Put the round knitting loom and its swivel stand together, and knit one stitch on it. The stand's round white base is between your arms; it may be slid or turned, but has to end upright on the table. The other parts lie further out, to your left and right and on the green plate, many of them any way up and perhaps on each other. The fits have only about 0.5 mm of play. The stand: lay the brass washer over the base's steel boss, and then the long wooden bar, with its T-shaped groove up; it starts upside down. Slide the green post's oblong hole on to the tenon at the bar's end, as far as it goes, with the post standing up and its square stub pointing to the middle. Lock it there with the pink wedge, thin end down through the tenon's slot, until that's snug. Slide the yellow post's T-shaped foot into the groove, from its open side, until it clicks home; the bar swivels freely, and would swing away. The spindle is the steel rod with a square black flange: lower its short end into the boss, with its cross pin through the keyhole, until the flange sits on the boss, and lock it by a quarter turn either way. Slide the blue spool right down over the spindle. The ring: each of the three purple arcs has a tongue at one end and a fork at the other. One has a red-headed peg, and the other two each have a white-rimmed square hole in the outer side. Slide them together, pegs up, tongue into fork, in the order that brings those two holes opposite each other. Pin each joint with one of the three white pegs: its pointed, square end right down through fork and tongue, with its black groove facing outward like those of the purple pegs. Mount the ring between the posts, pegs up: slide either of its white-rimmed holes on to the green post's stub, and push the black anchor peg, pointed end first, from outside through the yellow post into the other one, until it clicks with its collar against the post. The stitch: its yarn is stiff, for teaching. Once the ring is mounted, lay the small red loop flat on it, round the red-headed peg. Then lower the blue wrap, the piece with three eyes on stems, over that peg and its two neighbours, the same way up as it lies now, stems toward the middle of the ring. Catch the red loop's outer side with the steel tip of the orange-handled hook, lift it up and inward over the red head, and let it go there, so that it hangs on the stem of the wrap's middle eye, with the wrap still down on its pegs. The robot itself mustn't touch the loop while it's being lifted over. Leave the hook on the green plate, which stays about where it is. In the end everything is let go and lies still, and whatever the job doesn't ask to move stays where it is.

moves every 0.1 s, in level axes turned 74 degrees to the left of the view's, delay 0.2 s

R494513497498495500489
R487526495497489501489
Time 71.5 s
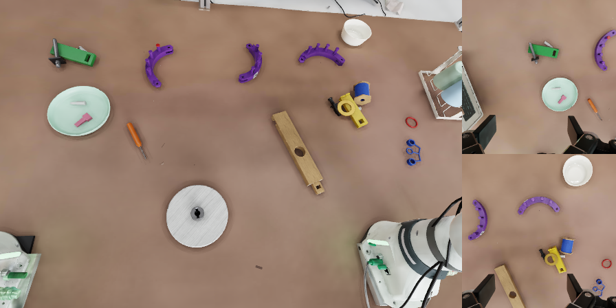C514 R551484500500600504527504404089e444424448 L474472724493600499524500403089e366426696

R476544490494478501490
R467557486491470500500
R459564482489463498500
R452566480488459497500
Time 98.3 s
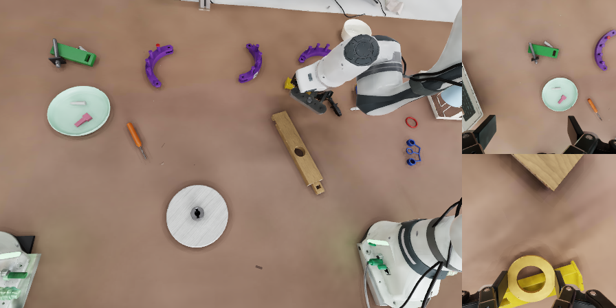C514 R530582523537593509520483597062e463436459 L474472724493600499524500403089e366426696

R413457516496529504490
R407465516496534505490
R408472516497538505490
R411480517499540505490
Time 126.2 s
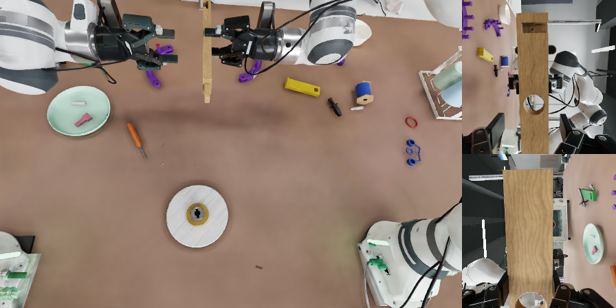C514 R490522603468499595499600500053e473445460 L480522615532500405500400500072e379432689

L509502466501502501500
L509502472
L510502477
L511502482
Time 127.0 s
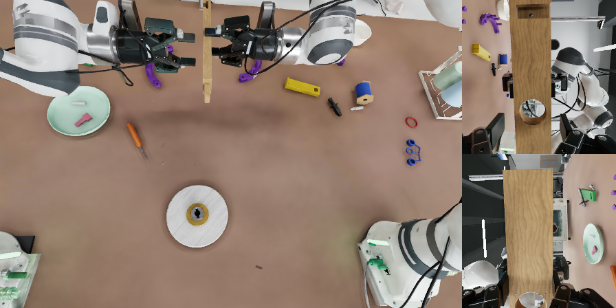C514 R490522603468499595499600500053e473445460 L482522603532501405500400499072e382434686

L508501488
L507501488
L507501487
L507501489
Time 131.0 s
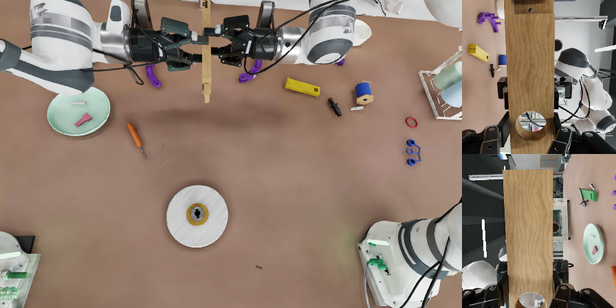C514 R490522604468499595499600500053e473445460 L486522597531502405501400499053e384436684

L499502499
L499502499
L499502499
L499502499
L499502499
R501501499500500500519 L499502499
R501501499500500500519
R501501500500500500519
R501501500500500499515
L502493501497501498490
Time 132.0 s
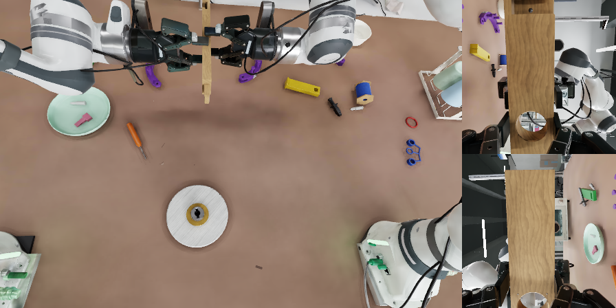C514 R490522604468499595499600500064e473445460 L485524597532503405502400497053e384436684

L503492501497501498490
L503492501497501498490
L503492501497501498490
L503493501497501498490
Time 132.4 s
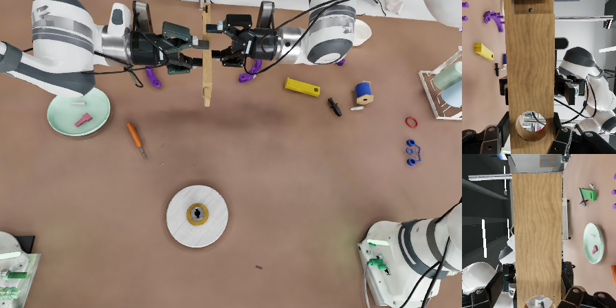C514 R490522604468499595499600500073e473445460 L485525597532504405503400496053e384436684

R499503499 L503494501
R498504498 L503496501
R497504498 L503498501
R502504484 L503499500
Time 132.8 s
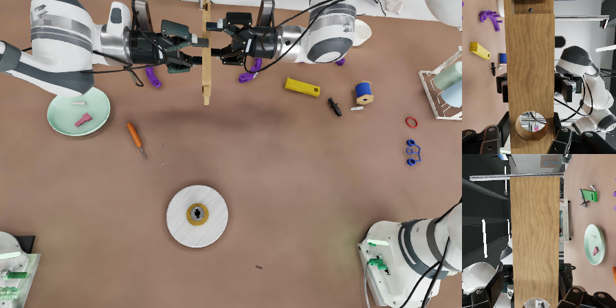C514 R491521604468499595499600501073e473445460 L485523597531502405502400499053e384436684

R507504469 L502500499
R515507448496497497500 L494500508502500500490
R521509431493495495500 L486500519504500501490
R527511420485490489480 L461500518514499505490
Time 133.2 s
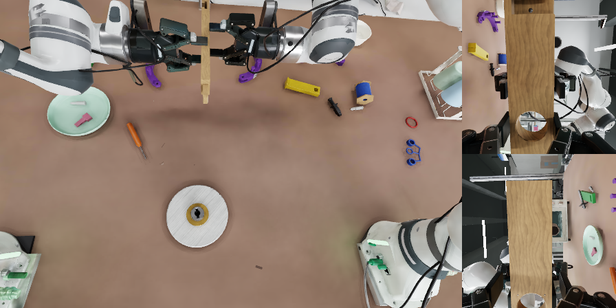C514 R492522602468499595499600501073e474445459 L485523598531501405501400499053e384436685

R528513415478486484480 L437498514524499508490
R528511418474484477480 L415495502535498513490
R528509423473482473500 L401490492541498515490
R527508431476482469500 L397490484545497515490
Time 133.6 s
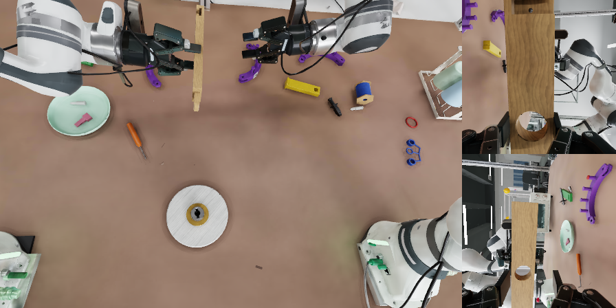C514 R502528581460512591511599492057e472441452 L481526601530510405502400490053e380433685

R528508437479482467500 L401494484544496513490
R518505459486487478500 L431496494531495508490
R519509461489487476500 L444504497528495506490
R511508476493490483500 L465508505521494504490
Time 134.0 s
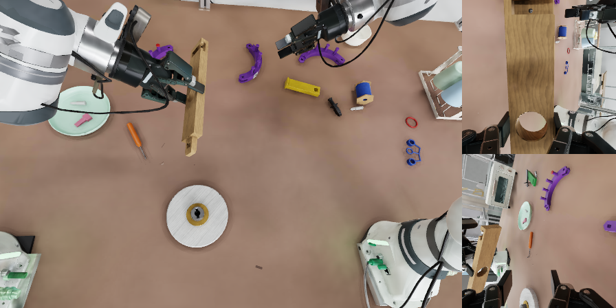C514 R513533555454551573548583472053e463433449 L450525592520558421517418445053e349421678

R518513468493488477500 L466513502523494506490
R514510478495491482500 L472508499519494504490
R519514469496489475500 L464511492522494505490
R513511477497492481500 L470507494519494502490
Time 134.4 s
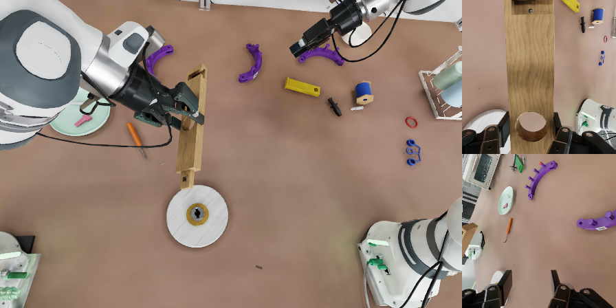C514 R518535546458565564566570473053e459431448 L435530589514577438522437426053e338420677

R516517466497489475500 L464512490523495503490
R509513473497492481500 L473508495518495500490
R515521464499489475500 L465520491522495502490
R520528456501486469500 L460530486524496504490
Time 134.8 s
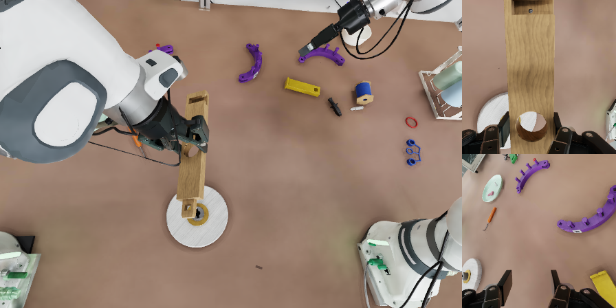C514 R523539539465572559580556479053e458430448 L424535585509589455526455415053e336420675

R515523463500488475500 L471524486519496503490
R515534460503488474500 L472532477514496505490
R509523474503492483500 L486523478507497504490
R514534470506490478500 L481535475508497506490
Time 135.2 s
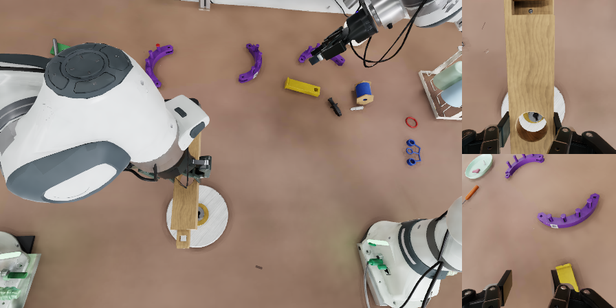C514 R531547528479580557595530492053e455428447 L409546585507599485528484406053e338421672

R510525480505494485500 L486527476504497506490
R512536481507494485500 L481537473504497507490
R514546484508494486500 L476546472505498507490
R511546496506495489500 L481547476503498505490
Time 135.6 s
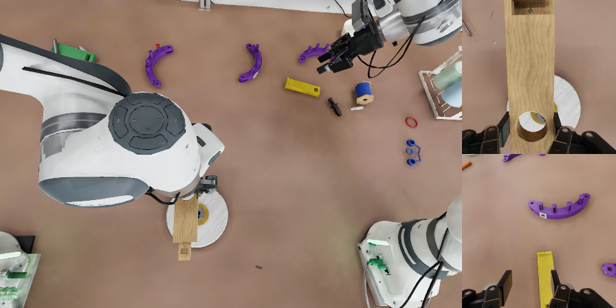C514 R535555520489580559599511503053e456429445 L404555583505600497530496405053e353423671

R506544508504498494500 L485546478501498505490
R503528514502500498500 L492530482499498503490
R504513516 L498515484497498501490
R506502512 L500503484496498499490
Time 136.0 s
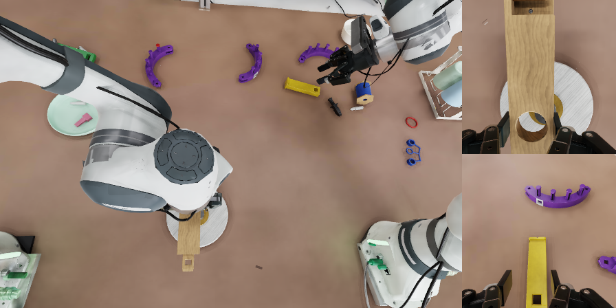C514 R536568516493579562600501509053e463432443 L399569581500600504530504405053e369430668

R507498509502502498500 L500496484496499498490
R506499507 L499495485496499498490
R504500507 L497495486496499498490
R503500505 L497497489497499498490
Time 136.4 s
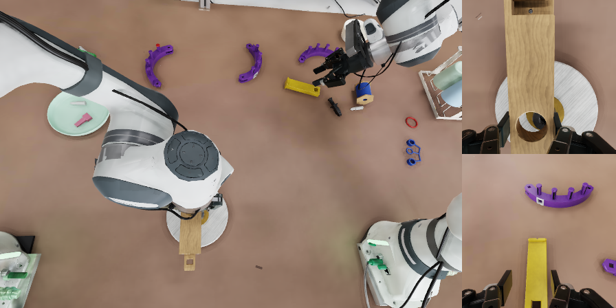C514 R537570518494578562600501509053e466434444 L400572580498600504531504405053e374432666

R502501504 L498498494
R502502502 L500499498
R501502501 L502499501
R501502501 L503499502
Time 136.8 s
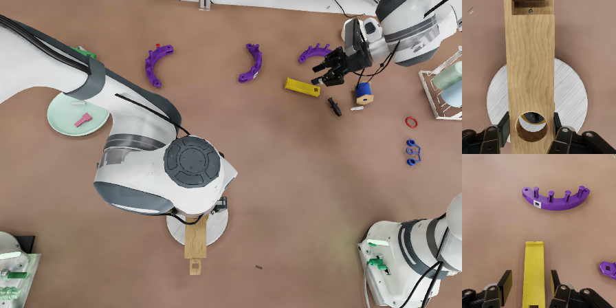C514 R537569519495578563600499508053e466434444 L398571576499600501532501405053e373432666

L502499502
L501499502
L500498501
hold
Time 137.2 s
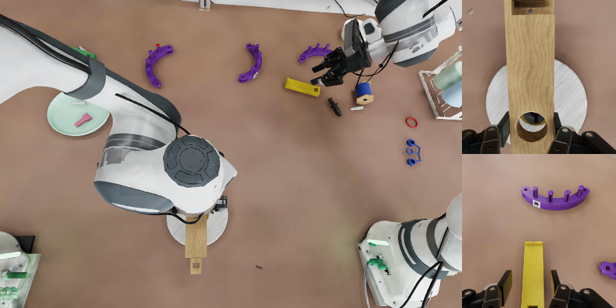C514 R538570520495577563600499508053e466435444 L399571576499600501532501405053e373432665

hold
hold
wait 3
L498500501
L498501502
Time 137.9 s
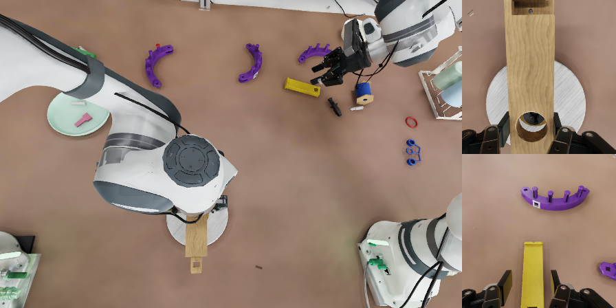C514 R538570520495577563600499508053e466435444 L399571576500600501532501405053e373432666

L498501502
L500502501
L501503501
L502504500
L502505500
L502505500
L501506500
L501507500
L501508500
L501508499
L501509499
L500509498
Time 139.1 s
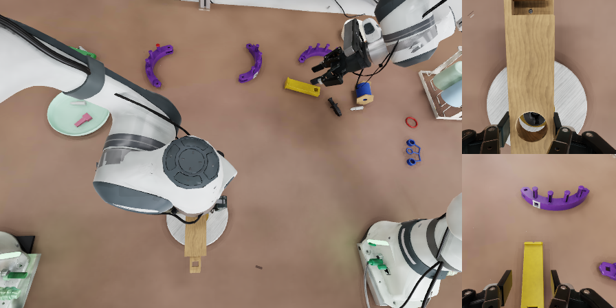C514 R538570520495577563600499508053e466435444 L399571577500600501531501405053e373432665

L500510498
L500510497
L499511497
L499511496
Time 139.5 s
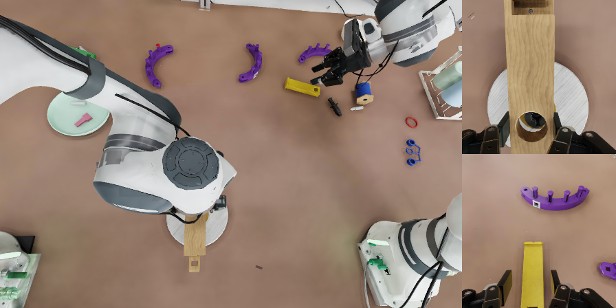C514 R538570520495577563600499508053e466435444 L400572577501600502531501405053e373432665

L499511496
L499512496
L499512495
L499512495
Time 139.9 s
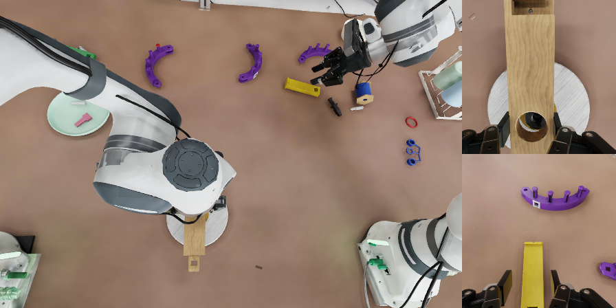C514 R538570520495577563600499508053e466435444 L400572578501600502531502405053e373432665

L498512495
L498511495498499502490
L498511495498499502490
L498510495
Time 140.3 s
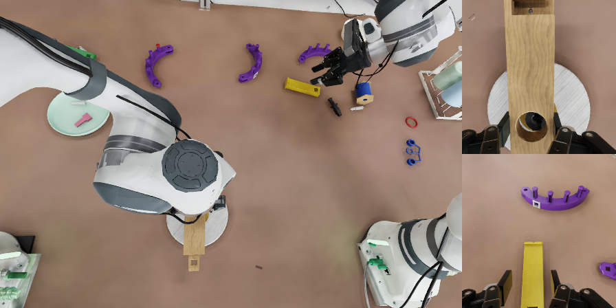C514 R538570520495577563600499508053e466435444 L400573578502600502531501405053e373432665

L498508496
L500504497
L501500497
L501500497
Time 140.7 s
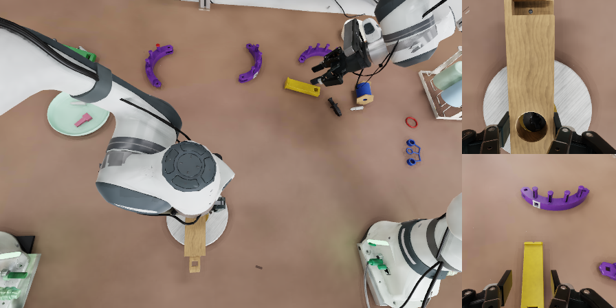C514 R538570520495577563600499508053e466435444 L399575577500600501532501405053e375434664

L501500498
L501500498
L500503499
L500506499
L500508500
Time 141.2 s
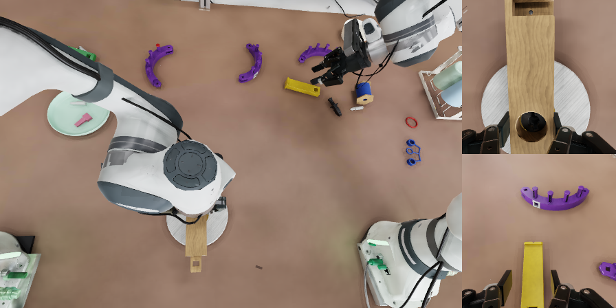C514 R538570520496577563600499508053e466435444 L399575577500600500532500405053e375434664

L500511500
L499514500
L499516500
L498514500
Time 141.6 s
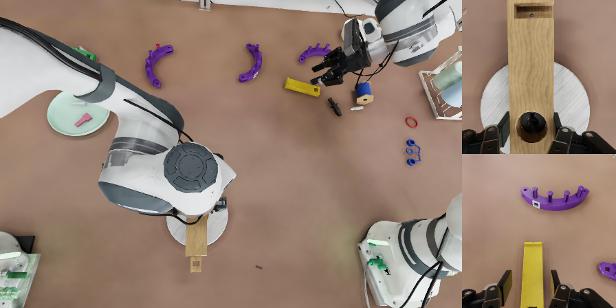C514 R538570520496577563600499508053e466435444 L400576576501600501531500405053e376434664

L499511500
L499509501
L500509501
L499509501
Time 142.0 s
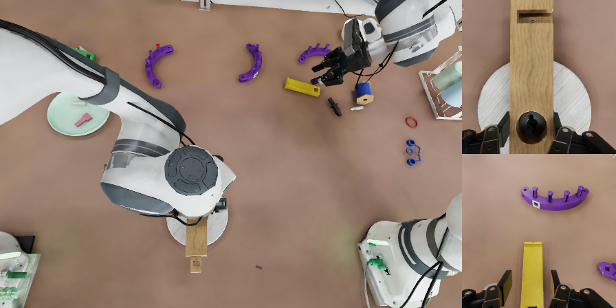C514 R538570520496577563600499508053e466435444 L400577576501600501532500405053e376435663

L500509501
L499509501
L499509501
L499509501
L499509501
L499509501
L499509501
L499509501
L499505501
L499501501
L499496501
L499492501
L499488501
L499483501500500500490
L499479501
L499475501
L499475501
L500475501
L500475501
L500477501
L500479501
L499480501
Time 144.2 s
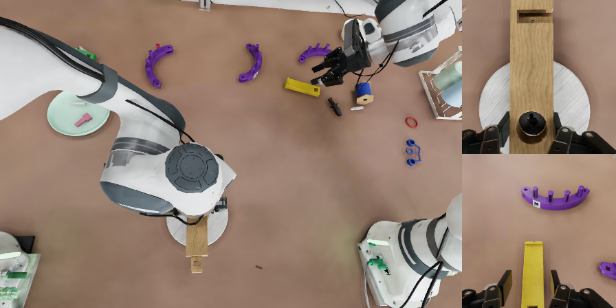C514 R538570520496577563600499508053e466435444 L400576576500600501533500405053e376435664

L499483503
L500489507
L501495510
L501501509
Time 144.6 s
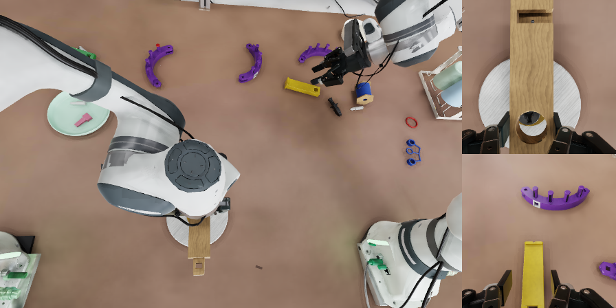C514 R538570520496577563600499508053e466435444 L399571574501600499531499405053e374433665

L499504507
L498505504
L499503501
L500501498
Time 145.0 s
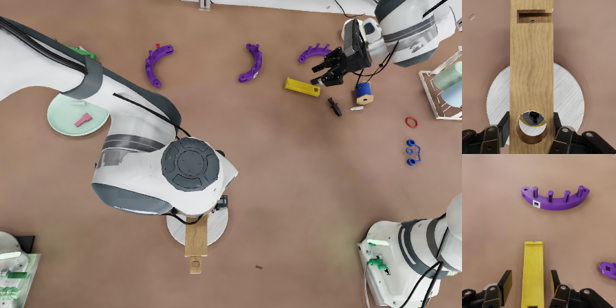C514 R538570520496577563600499508053e466435444 L400570577502600501531500405053e372431665

L501500496
L501500496
L501500496
L501500496
L501500497
L500501498
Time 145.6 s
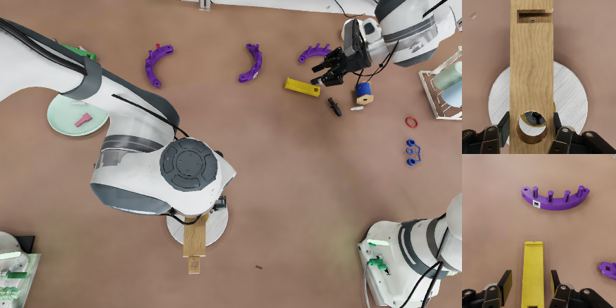C514 R538570520496577563600499508053e466435444 L399571577501600501532501405053e372431665

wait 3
L500502499501500497490
L500502499502500494490
L501503499503500491490
L502502500504500488490
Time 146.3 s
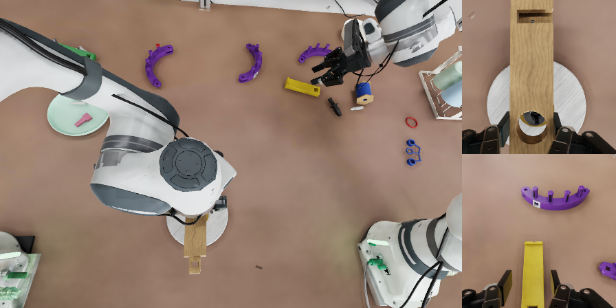C514 R538570520496577563600499508053e466435444 L399571577501600501531500405053e371431665

L503500500504499486490
L505499501504499485490
L506497502504499488490
L507496504503499491490
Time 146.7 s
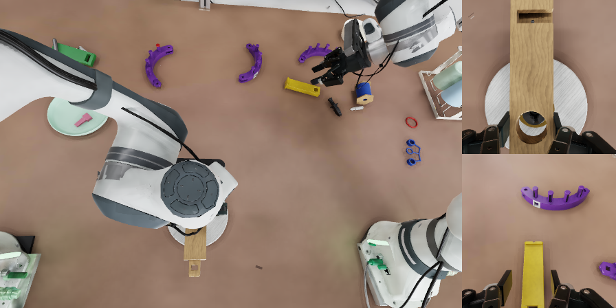C514 R538570520496577563600499508053e466435444 L398572576507600503530501405053e370432663

L509495505503498493490
L511495506502498493490
L511496506502498494490
L509496505502499494490
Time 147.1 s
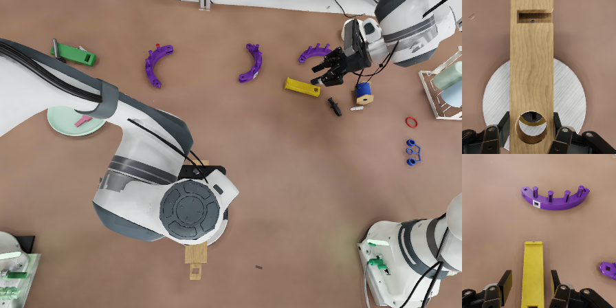C514 R538570520496577563600499508053e466435444 L397573575512599504530500405053e369432661

L506496504502499495490
L503497502501499497490
L501498501
hold
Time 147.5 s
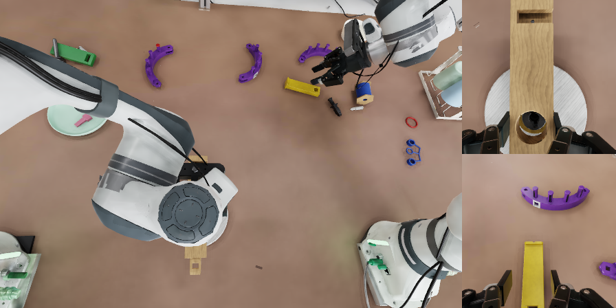C514 R538570520496577563600499508053e466435444 L399572576517598506531500405053e368431661

hold
L500502501
L500502501
hold
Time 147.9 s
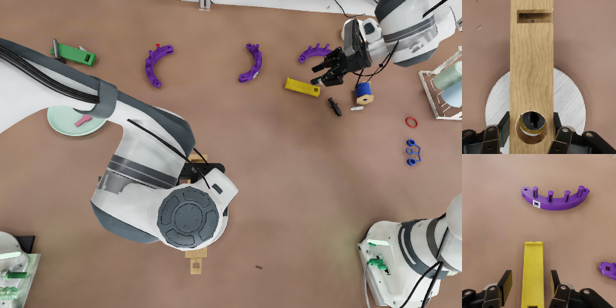C514 R538570520496577563600499508053e466435444 L400571576518598506532500405053e367431661

L499502500
L498502500
L498502500
L498502500
L498503500
L498504500
L498504499
L499505499
L499505498
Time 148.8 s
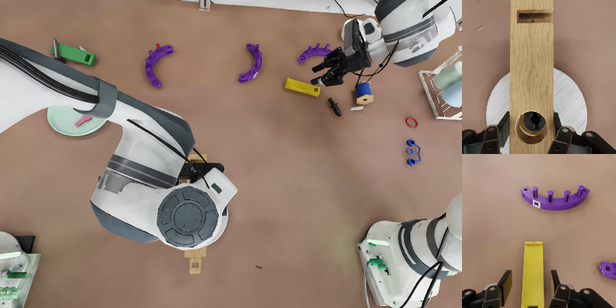C514 R538570520496577563600499508053e466435444 L400571577518598506532500405053e367431661

L499506498
L499506497
L499507497
L499508496
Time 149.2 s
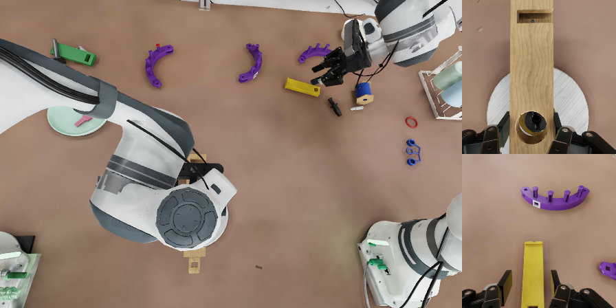C514 R538570520496577563600499508053e466435444 L400572577518598507531501405053e367431661

L498508496
L498509496
L497509495
L497509495
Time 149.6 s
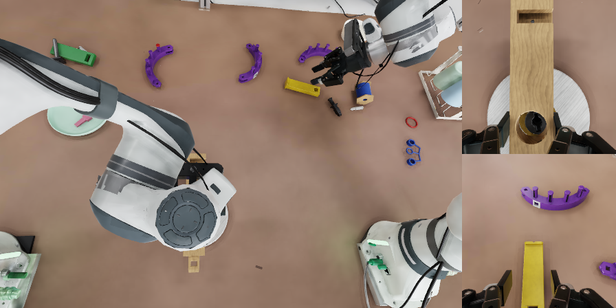C514 R538570520496577563600499508053e466435444 L400572578519598507531501405053e368431661

L497510495
L498510494
L498510494
L498509494
